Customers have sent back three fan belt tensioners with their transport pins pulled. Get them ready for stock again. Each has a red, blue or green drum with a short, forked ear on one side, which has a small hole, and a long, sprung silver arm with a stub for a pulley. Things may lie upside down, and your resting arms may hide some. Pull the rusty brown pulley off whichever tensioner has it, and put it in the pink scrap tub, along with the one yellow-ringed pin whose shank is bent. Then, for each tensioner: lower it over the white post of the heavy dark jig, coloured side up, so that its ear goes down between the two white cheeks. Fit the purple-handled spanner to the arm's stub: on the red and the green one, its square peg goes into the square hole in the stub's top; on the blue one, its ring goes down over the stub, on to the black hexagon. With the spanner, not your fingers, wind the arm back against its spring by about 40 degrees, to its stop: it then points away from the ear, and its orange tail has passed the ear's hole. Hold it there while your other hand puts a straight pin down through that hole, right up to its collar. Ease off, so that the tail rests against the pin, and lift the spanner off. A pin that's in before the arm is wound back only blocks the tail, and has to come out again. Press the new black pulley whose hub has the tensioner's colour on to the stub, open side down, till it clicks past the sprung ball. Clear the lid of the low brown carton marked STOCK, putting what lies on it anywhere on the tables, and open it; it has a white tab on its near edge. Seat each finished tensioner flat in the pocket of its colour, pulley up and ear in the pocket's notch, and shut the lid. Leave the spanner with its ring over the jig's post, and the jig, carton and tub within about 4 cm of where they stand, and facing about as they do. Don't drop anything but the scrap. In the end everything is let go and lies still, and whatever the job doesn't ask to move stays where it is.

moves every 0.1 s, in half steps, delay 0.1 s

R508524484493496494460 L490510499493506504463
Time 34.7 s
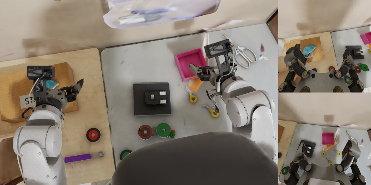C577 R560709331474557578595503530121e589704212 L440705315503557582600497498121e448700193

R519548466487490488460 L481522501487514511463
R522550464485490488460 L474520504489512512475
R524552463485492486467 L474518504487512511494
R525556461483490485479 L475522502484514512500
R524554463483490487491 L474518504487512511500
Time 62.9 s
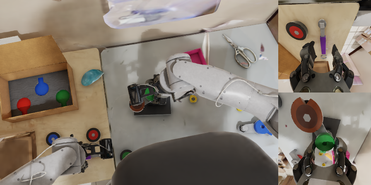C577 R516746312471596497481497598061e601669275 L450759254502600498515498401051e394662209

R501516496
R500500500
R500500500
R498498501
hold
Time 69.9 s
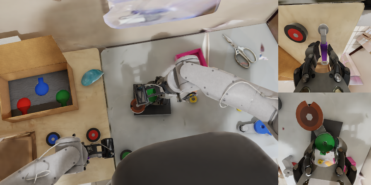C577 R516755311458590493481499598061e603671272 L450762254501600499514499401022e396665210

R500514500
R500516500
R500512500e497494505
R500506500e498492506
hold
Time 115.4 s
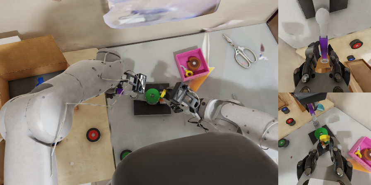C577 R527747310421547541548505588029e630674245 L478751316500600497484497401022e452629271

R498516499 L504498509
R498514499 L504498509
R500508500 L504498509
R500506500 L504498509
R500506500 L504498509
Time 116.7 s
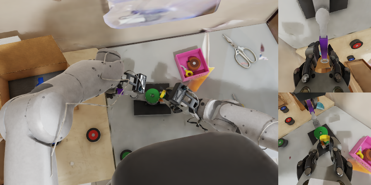C577 R527749310421547540548505588029e629675245 L478751316500600497485497401022e452629271

R500500500500500500518 L500498484502482499490
L500498484502482499490
R524486488 L502498484502484499490
R548472475 L502498484502484499490
R542478482 L503498488501488498490
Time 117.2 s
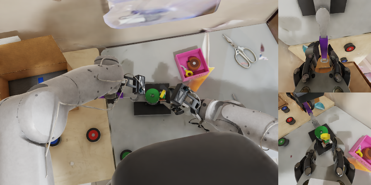C577 R530748308421547540548505588049e630673244 L477751311500600498500498400022e449627271

R501474473502494492531 L502488494
R469464459504486486531 L502480499
R456454453504482486519 L501478502
R458458456502482486500 L501476502
R454462453502482486500 L501476502
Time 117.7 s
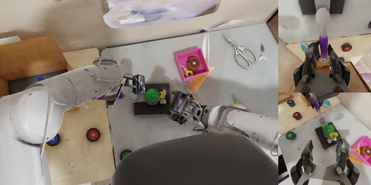C577 R528741299423555533540500592079e635667243 L477749310501600498503498400022e448624271

R456466453504482486500 L501476502
R453474451504482486500 L506470493500492500490
R448482447502480486500 L510464484500486500490e477476494
R448484447501480488500 L512464485501486498490e475476491
R446488447501480490500 L512478487501484498490
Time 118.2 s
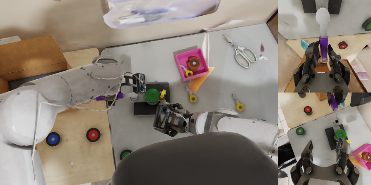C577 R518736287428566522525495597079e632669247 L478742308500600498510498400022e445619270

R446492445499480487500e464536518 L507490487502482499490
R446492445499480487500e458538518 L507496487502482499490
R444496444499478489500 L504496493500458500490
R445506442499476489500 L504496499500434500490
R451508452500480492500 L504498499501438498490e468520496
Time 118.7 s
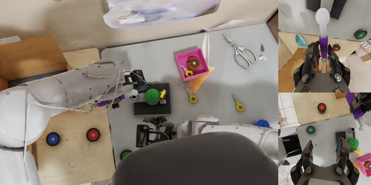C577 R507736273435575509506494600079e623676252 L479740305500600500538500407022e442618269

R462516465500482494500 L505500497499428498490e460530494
R470526472500482492500 L505500495499410496490
R473532476500484492500 L505500495499404496490
R472530474500484494500 L507500496499404496490
R478530480500486494500 L512506487499430496490
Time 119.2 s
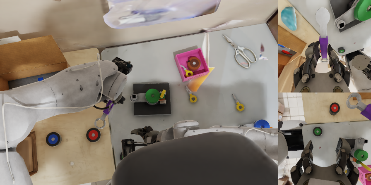C577 R499743264441580498490495599079e613682256 L478740305500600501592500461022e434624267

R481528485500488494500 L516512477501458496490e468542489
R485526488499490496500 L514538479501470498490e480558491
R486522490501492496500 L513562483499474496490
R489518493501494498500 L507564487499478498490
R488516491499492498500 L507564489499480498490
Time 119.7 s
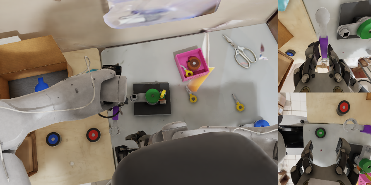C577 R495749260445583492481496598079e607685258 L480749301501600503600499497022e430636265

R488518491499492496500 L508566492501478498490
R488518491501492496500e481514495 L507570489498478499490
R488520491501492498500e481514493 L507562489499484498490
R488520489499494498500 L506550493501488498490
R491512494 L505528497500494500490
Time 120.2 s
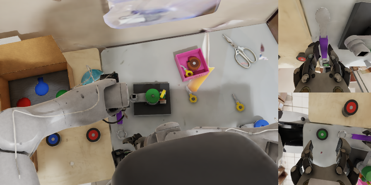C577 R493754258449585488474498596079e602687258 L480765300501600503599499514022e432650264

R490514491498494499500 L504522499
R490520491499492498500 L504524501
R491514494 L501518498
R491510496500496500500 L501508498498500499534
R491512494501494498500 L499500502501500498534e509488506
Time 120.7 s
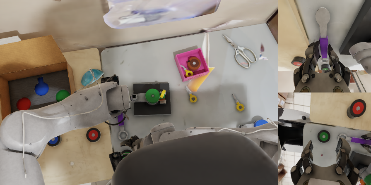C577 R492758256451586485470499595079e599688258 L481771299501600503599499515025e435654263

R491512494 L502500501501500498528e508486508
R492506498 L499498502499500502509
R494508498500496500500
R493510494498494499500
R493510496
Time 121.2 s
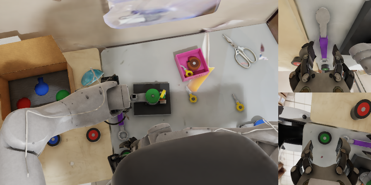C577 R491761254453586483466500594079e597689258 L481771299501600502599499516055e436653264

R491508496501496498500
R495504497
R494500500
R497500503
hold
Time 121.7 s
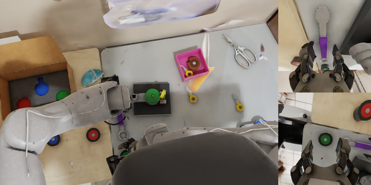C577 R490763254454587482464501593079e595689259 L481771299501600502599499516055e436652264

hold
R497516503
R499532504499500502500
R502538501
R503536497
R499524496
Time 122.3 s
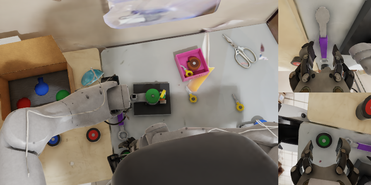C577 R490768255453587482464500593079e594690258 L481771299501600502599499516055e436652264

R499516496
R499508496499500502460
R499504496499500502460
R501502496500500500460
R502502499500500500460
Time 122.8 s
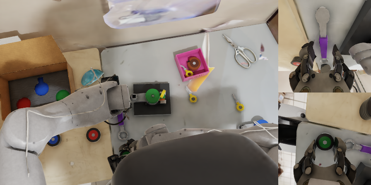C577 R489771254453586482464500593057e593691257 L481771299501600502599499516055e436652264

R502502499500500500460
R502502499500500500460
R502478499
R502454499
R495460503
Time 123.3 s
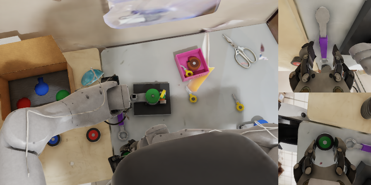C577 R490769253454587481464501593057e594691258 L481771299501600502599499516055e436652264

R494482507
R499496504
R497496503
R499496504
hold
hold
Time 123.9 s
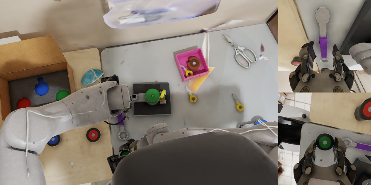C577 R490765254453586482464500593057e595690258 L481771299501600502599499516055e436652264

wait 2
L499472502
L499444502
R504474532 L466428497504508499500
R509446562501504498490 L433428487509516498500
R506432586502506501490 L411432483508516500500
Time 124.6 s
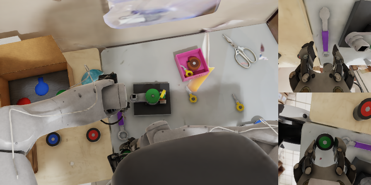C577 R491762257453586481464501593057e595688260 L477760298502600504599498511055e429644264

R507432583 L414432482508516500500
R509442577502504501490 L437448488506512502500
R507450568 L457466489504508501500
R507458553 L473476493502506501500
R507466562502504499490 L469476492502506501500
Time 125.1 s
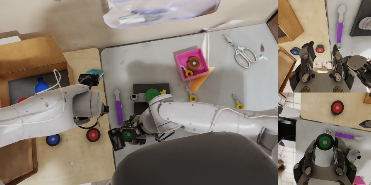C577 R492747275452586482467501594057e598681267 L462747295502600510600498500055e414630257

R508472570e497490512 L469474492504506501500
R509478562e496494507 L471478492502504501500
R505486561499504502490 L477482494502504501500
R505492567 L476482496502504501500
R507494568500504500490 L481484493502504501500
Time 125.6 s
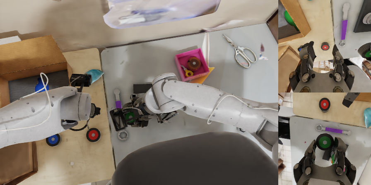C577 R495741290452586484469501595057e597678270 L455742294502599512600498495055e409624253

R504496563 L481486495502504501500
R504500557500504500490 L483488494
R503500552 L485488496500502500500
R500498539 L488490497
R499498527 L490494497
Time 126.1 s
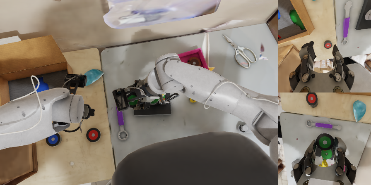C577 R497741305452587485471501596057e594675273 L451739293503599513600498492055e406621250

R497506518 L490494497502502501500
R498514514e495486511 L491492496
R499514510e496484514 L491492496
R503512511 L492494498500502500500
R501512511 L492496498
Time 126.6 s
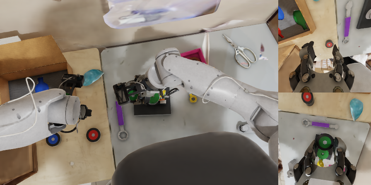C577 R497743309452586485472501596057e592673275 L449737293503599514600499491055e405619248

R500514508 L491494496
R498514506 L491494496500502500500e487502486
R499510502e497486510 L495496497
R498506499e500486508
R501502502
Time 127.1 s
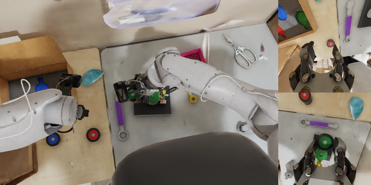C577 R497745311452586485472501596057e591672276 L447736292503599514599499489055e403619246

hold
hold
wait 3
R501506498499502502490
R502510499
R505516495499500504490
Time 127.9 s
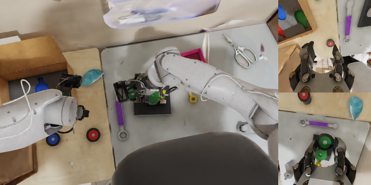C577 R497746311451586485472500596057e591671277 L447736292503599514599499489055e403619246

R507516496
R507514496e507492504
R504510499e504488507
R505508503
R504508501
